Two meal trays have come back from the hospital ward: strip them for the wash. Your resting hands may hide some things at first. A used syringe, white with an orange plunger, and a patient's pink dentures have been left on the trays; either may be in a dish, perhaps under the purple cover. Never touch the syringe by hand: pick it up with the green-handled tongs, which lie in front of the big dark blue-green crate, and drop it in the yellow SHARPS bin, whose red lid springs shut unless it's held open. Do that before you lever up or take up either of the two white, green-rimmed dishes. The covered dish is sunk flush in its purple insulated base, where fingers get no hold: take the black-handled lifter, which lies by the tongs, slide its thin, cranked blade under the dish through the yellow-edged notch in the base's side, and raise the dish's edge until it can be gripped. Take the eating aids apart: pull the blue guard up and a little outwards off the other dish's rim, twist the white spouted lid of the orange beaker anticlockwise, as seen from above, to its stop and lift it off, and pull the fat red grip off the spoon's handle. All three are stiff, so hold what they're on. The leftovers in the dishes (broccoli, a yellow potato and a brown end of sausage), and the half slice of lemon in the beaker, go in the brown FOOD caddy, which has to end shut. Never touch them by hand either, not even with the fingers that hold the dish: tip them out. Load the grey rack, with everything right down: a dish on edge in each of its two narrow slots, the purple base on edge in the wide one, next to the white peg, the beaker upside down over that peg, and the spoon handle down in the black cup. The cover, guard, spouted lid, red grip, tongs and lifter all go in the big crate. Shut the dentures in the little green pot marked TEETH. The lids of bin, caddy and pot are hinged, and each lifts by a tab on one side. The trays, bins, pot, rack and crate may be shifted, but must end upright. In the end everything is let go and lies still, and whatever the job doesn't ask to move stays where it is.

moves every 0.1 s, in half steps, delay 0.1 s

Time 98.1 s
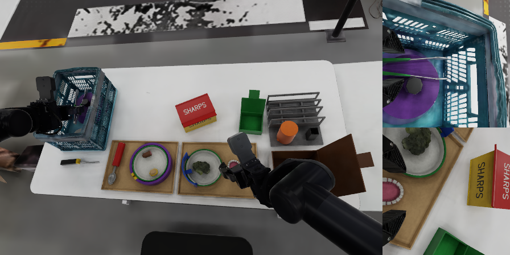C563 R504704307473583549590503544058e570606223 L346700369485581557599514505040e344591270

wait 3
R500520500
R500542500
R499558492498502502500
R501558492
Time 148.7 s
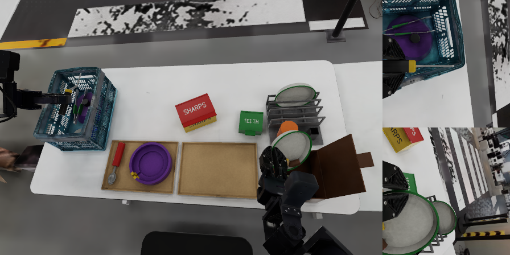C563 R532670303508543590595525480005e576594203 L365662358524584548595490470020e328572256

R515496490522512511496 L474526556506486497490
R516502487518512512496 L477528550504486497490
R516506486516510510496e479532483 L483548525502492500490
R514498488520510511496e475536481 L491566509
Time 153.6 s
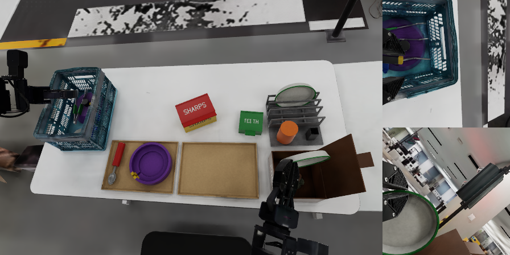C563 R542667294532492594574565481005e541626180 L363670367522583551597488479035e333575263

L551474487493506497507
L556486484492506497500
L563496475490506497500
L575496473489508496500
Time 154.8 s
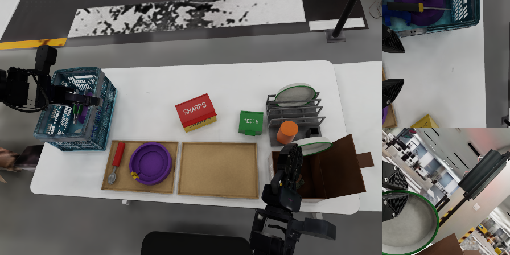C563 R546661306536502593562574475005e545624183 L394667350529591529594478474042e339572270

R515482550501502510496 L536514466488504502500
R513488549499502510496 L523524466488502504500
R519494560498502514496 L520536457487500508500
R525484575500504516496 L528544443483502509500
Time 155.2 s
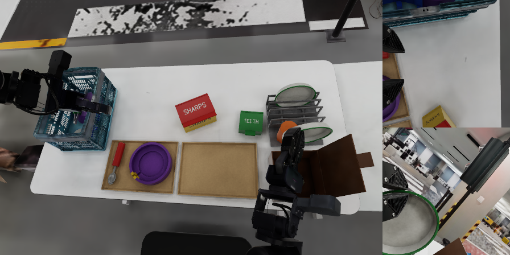C563 R549660316537506593556579473005e547625188 L400670344527594522594478475042e341573272

R516486552499502510496 L522528460489502506500
R514488553499502510496 L511534464489502508500
R517496562498504514496 L504548459487500510500
R521488576500504516496 L503560451486498512500
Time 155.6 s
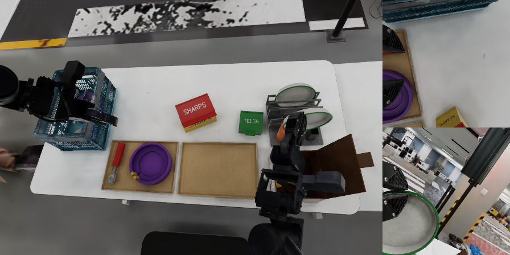C563 R553659327538511592547583471005e548627195 L403677335523596513595481476042e344575274

R513490551499504510496 L498542470491498509500
R513492551499504510496 L492542475493498509500
R511502563498504514496 L484552474492496513500
R515494573498506514496 L483562464490496516500
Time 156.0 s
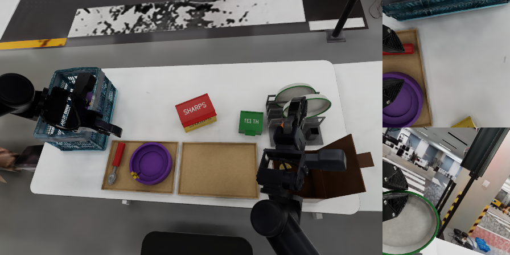C563 R556659338539516591539587468005e547629203 L403686329516598508597486479042e347578276

R512492553499506510496 L488546475494498511500
R507498535 L485538482495498509500e515508508
R504510526499502504496 L482534486495496509500
R501510522 L482532486496498511500
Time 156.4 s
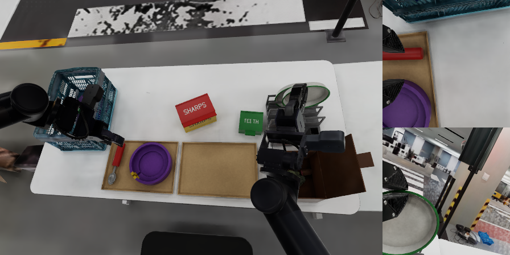C563 R558660348541519589532589466005e545632212 L400696323508600503598493481042e350581277

R501506518 L485526492497498508500
R500506514 L491522491497498507500
R500506512498500502496 L489518494
R498504512 L491516495499498504500
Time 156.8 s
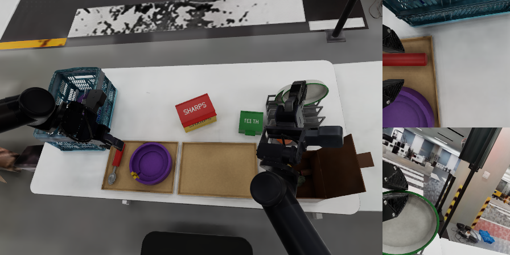C563 R558661351541520589531589466005e544632214 L398699322503600501598497482042e351583278

R499504510 L491516495
R499504510 L493516495499500504500
R499506510 L491516495499500504500
R499502506 L493510497
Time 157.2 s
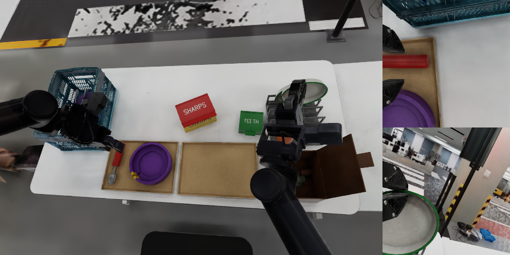C563 R559662353541521589530589465005e543633216 L397702321501600500599499483042e352584278

L494506499
L498504500
hold
hold
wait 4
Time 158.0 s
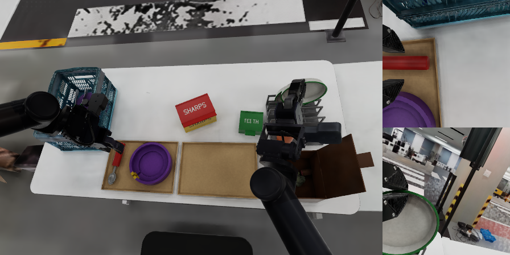C563 R559662353541521589530589465005e543633217 L396703320500600500599500483042e353585278

hold
R496506503500500502496
R494514503
R494520499
R497520496500502500496
R499518496
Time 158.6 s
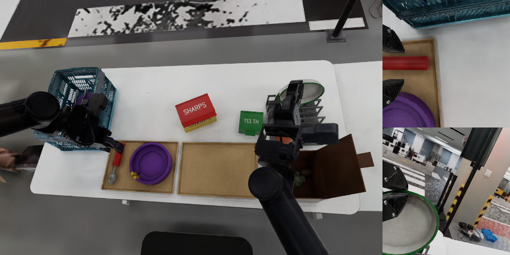C563 R557664354541521589530589466005e542633217 L396703320500600500599500483042e353585278

R501516494
R501518496
R502526498
R502534500
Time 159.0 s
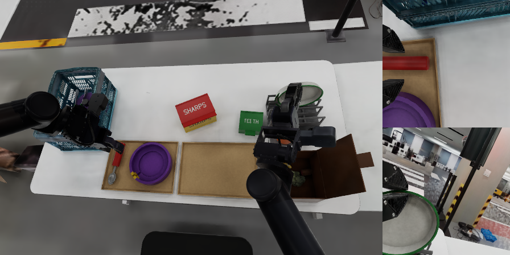C563 R557667353541520589530589466005e540634217 L396703320500600500599500483042e353585278

R502536502
R502538500
R502534498
R502528498
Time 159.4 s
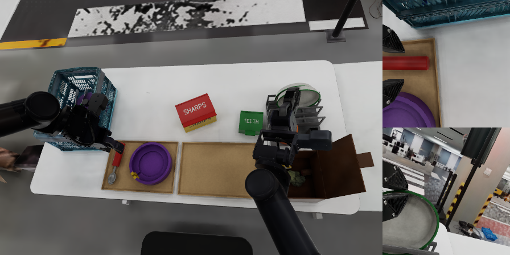C563 R557674353541520589530589466005e537635218 L396703320500600500599500483042e353585278

R502520500
R500516500
R500516500
R500518500
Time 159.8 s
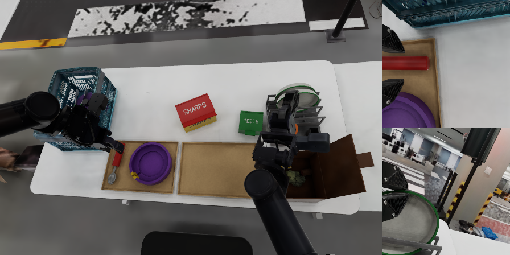C563 R557677353541520589530589466005e536636219 L396703320500600500599500483042e353585278

R502518498
R502518498
R502514498
R500506500
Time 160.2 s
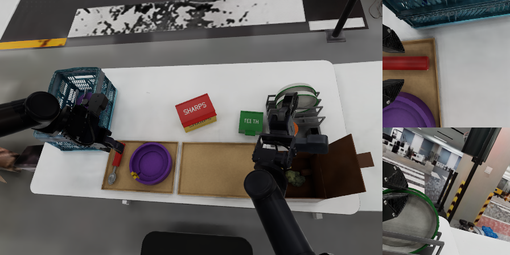C563 R557680353541520589530589466005e535636220 L396703320500600500599500483042e353585278

hold
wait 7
R502502500500500500524 L499516504
R502500500500500500524 L497532508
R500500500500500500520 L497542507
